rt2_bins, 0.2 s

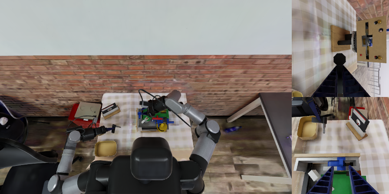R 409 22 286, -2 73 -68, 100 2 0, 31. L 317 242 179, 39 -79 -47, -1 -52 85, 10. Camera 25 -4 1296, 45 0 -89, -1 -100 0

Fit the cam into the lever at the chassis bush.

0 128 129 126 128 130 126 178 128 128 128 128 128 128 248
